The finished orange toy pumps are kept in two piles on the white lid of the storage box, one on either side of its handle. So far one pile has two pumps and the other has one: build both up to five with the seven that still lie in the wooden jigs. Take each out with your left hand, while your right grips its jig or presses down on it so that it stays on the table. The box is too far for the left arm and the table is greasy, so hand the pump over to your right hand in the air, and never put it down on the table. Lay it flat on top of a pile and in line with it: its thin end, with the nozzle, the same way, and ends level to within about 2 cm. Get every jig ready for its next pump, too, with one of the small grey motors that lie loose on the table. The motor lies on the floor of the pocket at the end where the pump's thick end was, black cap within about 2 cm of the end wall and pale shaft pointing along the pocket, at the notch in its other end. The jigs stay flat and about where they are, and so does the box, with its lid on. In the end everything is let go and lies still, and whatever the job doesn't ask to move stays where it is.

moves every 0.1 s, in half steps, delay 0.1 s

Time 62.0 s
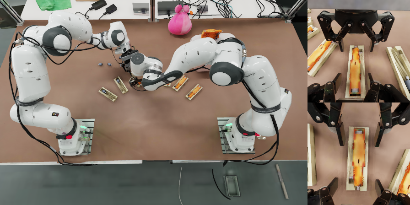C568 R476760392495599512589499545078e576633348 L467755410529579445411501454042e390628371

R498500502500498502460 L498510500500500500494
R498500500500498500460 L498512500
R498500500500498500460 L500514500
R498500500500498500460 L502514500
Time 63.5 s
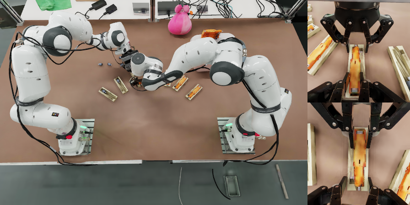C568 R476760392494599512589500546046e576633348 L467756411529579446412501453024e390628370

L496482498500502500477
L496458498
L496432498
L496434496
L496444494
L495466490
L495482486
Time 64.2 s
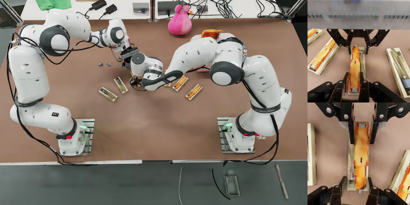C568 R476760392494599512589500546046e576633348 L467749412529580448411502454024e390625368

R500502502500502500515 L497488486494502500490
R500502502500502500515 L497488490494502500490
R500502502500502500515 L499478492
R500502502500502500511 L499468492
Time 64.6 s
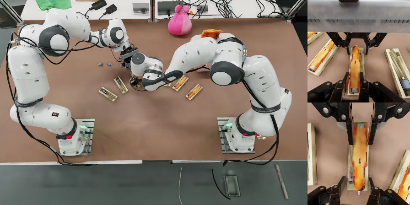C568 R476760392494599512589500546061e576633348 L466750411529580447411501454024e390624368

R497492508504500502500 L499452492
R495482514508500505500 L498438494
R488450531519500510500 L498432494
R484422545531500516500 L498432494
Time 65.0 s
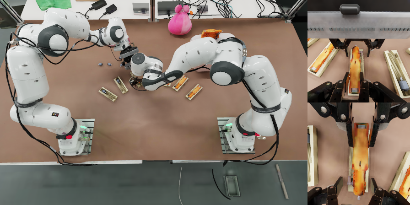C568 R474758394491598515588501547060e576632347 L467746411528580447411501454024e390623367

R486406549537500517500 L498444494
R493400542539500517500 L499458492
R502424522527502512500 L497472492
R510450507517502507500 L497482492494500500490
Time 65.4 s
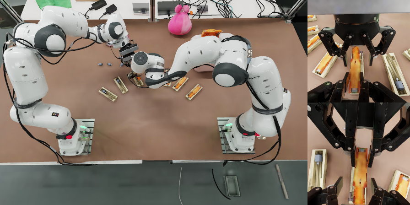C568 R470745403482593533588501548060e577628344 L467741411528580447411501454024e390621365

R514480495508502503500 L497484492494500500490
R515498491502502500500 L497484492494500500490
R513504491 L497484492494500500490
R511502493 L497484492494500500490
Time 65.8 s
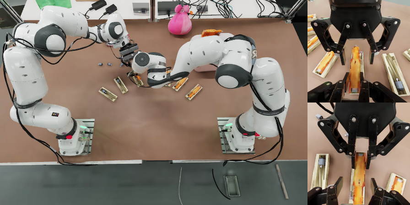C568 R471743403481592535588500548060e578625342 L467741411528580447411501454024e389620365

R508500495 L498484494
R506498494 L498488498
R506498496 L498490502
R506496496 L498494502
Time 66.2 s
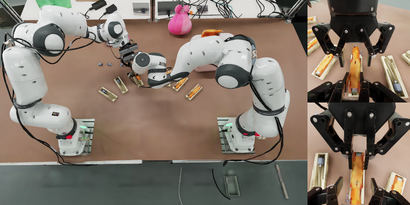C568 R471743403481592535588500548060e578625341 L466739410529579445411500454024e388620365

R504494496
R504494498
hold
hold
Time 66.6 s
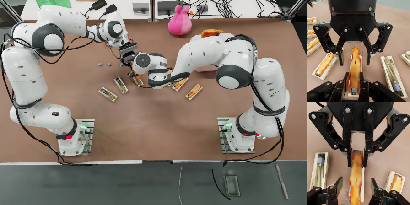C568 R472742402481592535588500547060e578624341 L466739410529579445411501454024e388620365

hold
hold
R498504500
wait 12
R494498500500502500460
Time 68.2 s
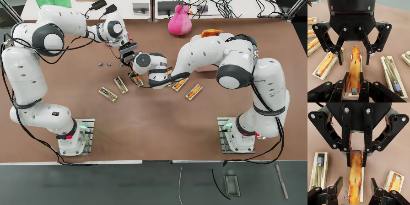C568 R472743402481592535588500547060e578624340 L466739410529579445411501454024e388620365

R490492497500502500460
R492492499500502500460
R494494502500502500460
R496494502500502500471
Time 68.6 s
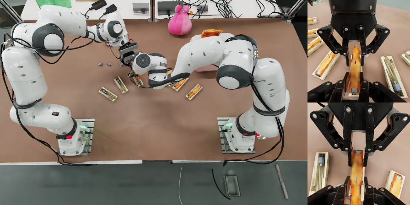C568 R471742401481592535588501547024e578624340 L466739410529579445411500454024e388620365

R500496504500502498476
R500496504500502498476 L500504502500500500521
R500496504500502498476 L500504502500500500521
R500496504 L500502502500500500521
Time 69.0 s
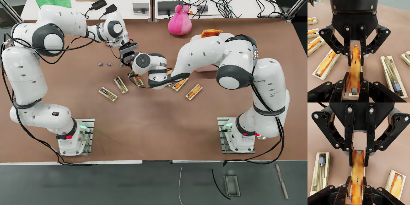C568 R471742401481592535588501547024e578624340 L466739410528579445411500454031e388620365

R500496504 L500502502500500500513
L495486514
L490468523
L481454533
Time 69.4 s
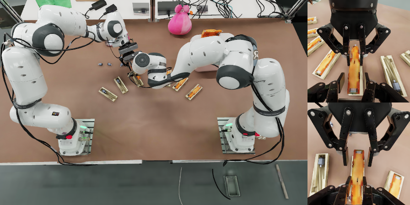C568 R471742402482592536589500546024e578624340 L466738411528579446411500454044e388620365

L477446536500498500500
R515500509500494500490 L453464536507488513500
R532498523500490500490 L429480533514476525500
R576474554500476502490 L380490541527458542500
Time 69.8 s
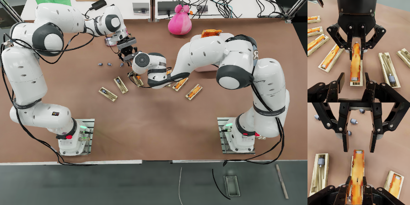C568 R472742403482592536589499546024e580623342 L461733418526582448413497450044e387618363

R618448583500464502490 L344494552538442555500
R657398600498458504490 L319494554548430558518
R679356602498454504490 L312490550552426556518
R682328590498454504490 L324508539553428546517
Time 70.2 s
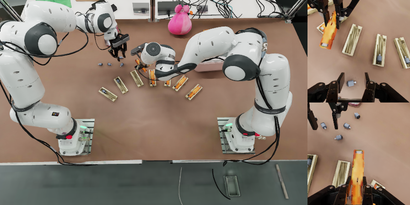C568 R487734420476592531579500561024e591617346 L437734431512596473437487424057e385611355

R677322576502454502490 L339528530551432538505
R674332562502454500490 L383574513540448523500
R674348556502454498490 L418610502529464512500
R675364552504454498490 L463624489516482503500
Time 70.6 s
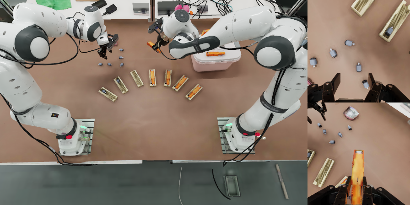C568 R511707436467591524564503577024e612604346 L416741438499600498464498407062e384606350

R678374554504456498490 L493628485504494498500
R683406550506458498490 L507598488
R683434548506458498490 L508566495
R681468544504458500490 L506532500
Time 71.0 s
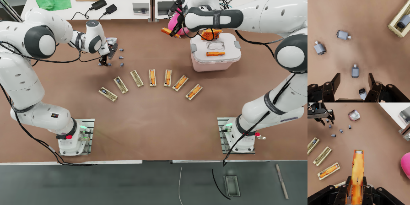C568 R533691445463591517548503588024e622598339 L414757436500600499466499406062e385610355

R681494542504458500490 L502508506
R683504544504458502490 L500500506
R683504546504458502490 L498502504
R681502548504458504490 L498502500
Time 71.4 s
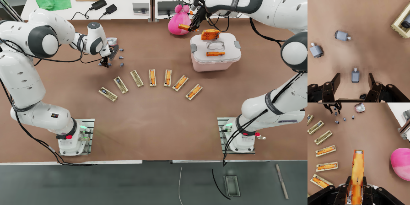C568 R565691454460591508525502597024e629597338 L415759436500600499466499406062e385612357

R676502554504458506490 L498502500
R666512557504460506490
R660524561503460508490
R628534554503468508490
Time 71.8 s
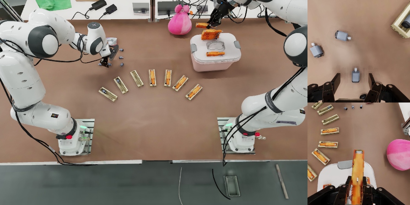C568 R593691460459591501505501600024e635599343 L415759436500600499466499406062e385612357

R601540546502472506490
R556536530502482502490 L498502498
R523530518502490500490 L498502496
R504518506504494498490 L498502494
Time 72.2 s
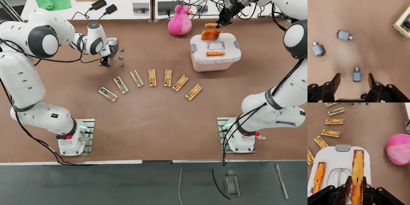C568 R604697465456590497496502600024e640602350 L415759437500600500467500406062e385612357

R498510500504496498490 L498502494
R502506502504496496490 L498500496
R506510502504498496490
R510512503504498496490
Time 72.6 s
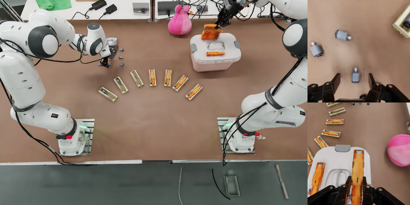C568 R603698465455589496495502600024e641603352 L415760436500600500467500406062e385612357

R512516503504498496490
R512514503506498496490
R512512503506498496490
R512510503506498496490
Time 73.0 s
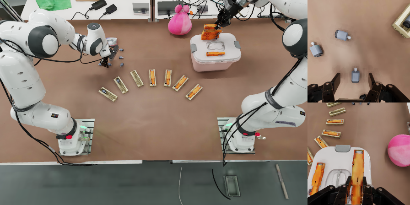C568 R603698465455589496495503600024e640603352 L415760436500600500467500406062e385612357

R512510503506498496490
R512510503506498496490
R512510503506498496490
R512510503506498496490
R510508501
R508506499
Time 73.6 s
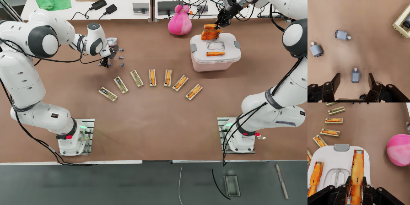C568 R603700466456590497495501600024e640603352 L415759436500600500467500406062e385612357

R506500496
R504498496
R504496496
R504496496
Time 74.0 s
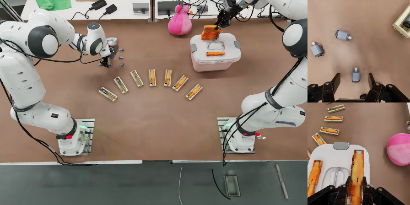C568 R604700466457590498494500600024e640603352 L415759436500600500467500406062e385612357

R502496496
R502496496
R502496496
R502498498
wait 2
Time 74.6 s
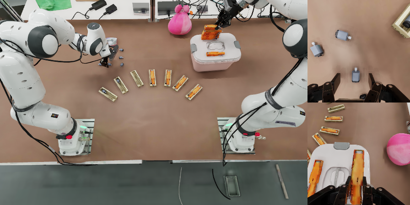C568 R604700465457590498494500600024e640603351 L415759436500600500467500406062e385612357

hold
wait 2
R502504500 L500506500500500500476
R504508500 L500512498500498500476
R504512500 L500516500500498500476
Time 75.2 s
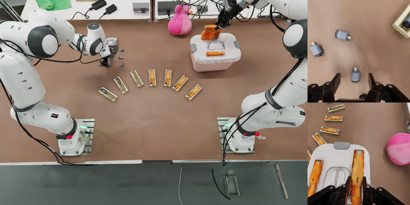C568 R604700465457590498494500600024e640603351 L415759436500600500467500406046e385612357

R502516502 L500518502500498500492
R500516504 L502522504
R498518504 L504524506
R498514506 L506524506
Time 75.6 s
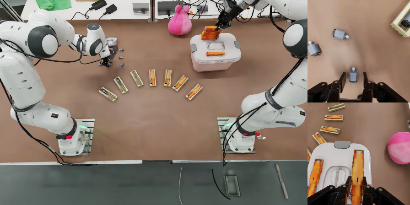C568 R605702464457590498495500600024e641603351 L414760435500600499467499406038e385612357

R498510506 L507522509
R497506508 L507520509
R497506508 L507518511
R497506508500500502528 L505518510502500500462
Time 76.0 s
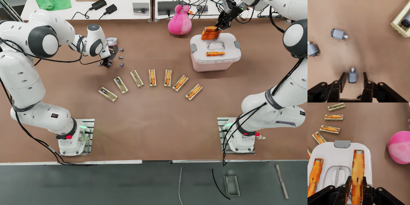C568 R605702464457590497495500600024e641603351 L414761435500600499467499406038e385612357

R497506508500500502528 L505518510502500500462
R497504508500500502528 L505512508502500500463
R497504508500500502520 L505506508500500500479
R500500500500500500508 L500500500
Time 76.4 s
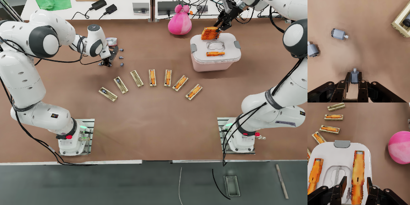C568 R605702464457590498495500600048e641603351 L414761435500600500467500406018e386612357

hold
hold
L500500500500500500514
hold
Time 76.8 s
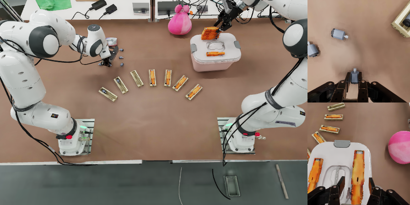C568 R605703464457590498495500600052e641603351 L414761435500600500467500406018e386612357

hold
L500500500500500500493
L500500500500500500486
L500500500500500500487
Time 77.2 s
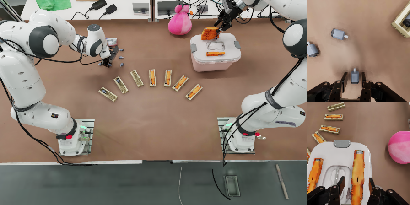C568 R605703464457590498495500600052e641603351 L414761435500600500467500406018e386612357

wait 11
R500494498
R500488498
R500454498
R498424498
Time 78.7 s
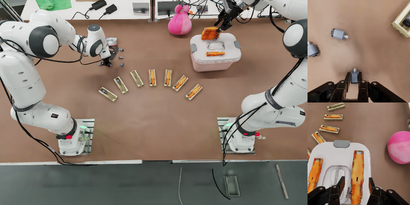C568 R605701465457590498495499600052e640602350 L414761435500600500467500406018e386612357

R498408496
R498404494
R503438466
R507472440
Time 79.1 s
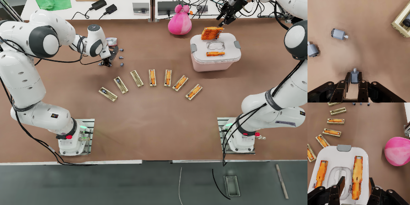C568 R605687464458591499493498600052e639600346 L414761435500600500467500406018e386612357

R509500408496504502500
R511514383496504504500
R510514400
R511508431
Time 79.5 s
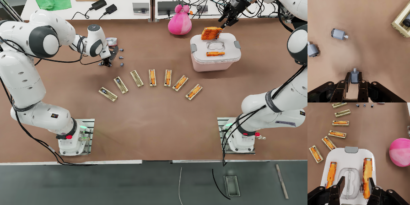C568 R606687453457590496493501600052e637597339 L414761435500600500467500406018e386612357

R507504466
R502504494
R502508504
R500508506
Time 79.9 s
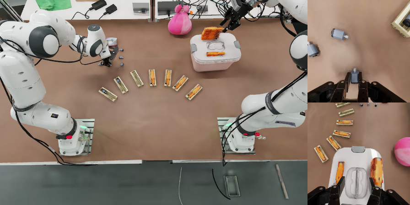C568 R607686448458591497493501600052e636595333 L414761435500600500467500406018e386612357

R500508504
R500510504
R500510504
R500508504
R500508502
R500506502
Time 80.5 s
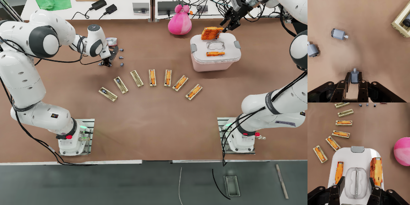C568 R607687449457590498494500600052e636595333 L414761435500600500467500406018e386612357

R498504502
R496502502
R496500502
hold
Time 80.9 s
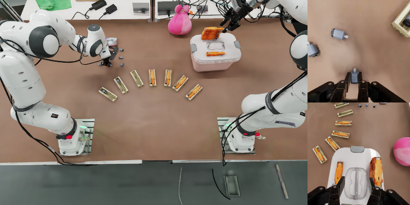C568 R607687449457590498494500600052e636595333 L414761435500600500467500406018e386612357

hold
hold
hold
L500480500500500500482
L500460500500500500482
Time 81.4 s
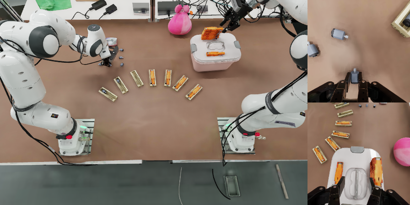C568 R606687449457590498494500600052e636595333 L414761435500600500467500406018e386612357

L506422498500502500482
L511388493500504500490
L548388472498522500490
L586402452496538500490
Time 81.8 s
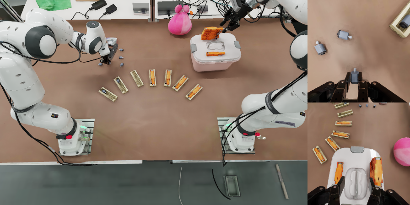C568 R606687449457590498494500600052e636595333 L416751436499600502465501406018e386609353

L636444426496560500490
L665480411496574500490
L674500407496580500490
L671504411496580500490
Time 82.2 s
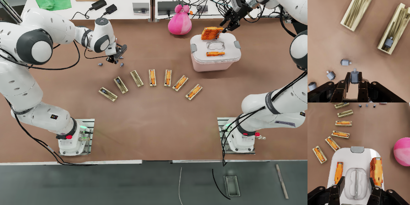C568 R606688449457590498494500600052e636595333 L439744425500600502438501422018e389605346

L654504426496574500490
L641506441496570500490
L607520464496554502490
L578536482496540502490
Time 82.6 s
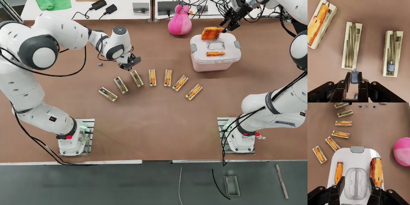C568 R606687449457590498494500600052e636595333 L461745413500600502415501447018e395607346

L538550501496522502490
L513558511494510500490
L503546516496504498490
L502530520
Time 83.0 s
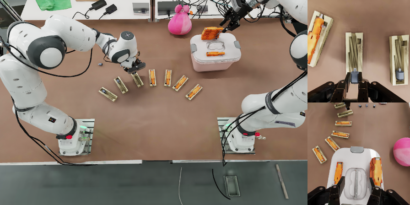C568 R606687449456590498494500600052e636595333 L464752411499600500412499453018e398610349

L507518519
L509510515
L511508515
L511508513
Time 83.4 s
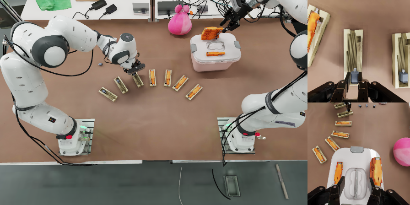C568 R606687449456590498494500600052e636595333 L464755412499600500412499453018e399611351

L511506513
L511502513
L511502513
L511500513
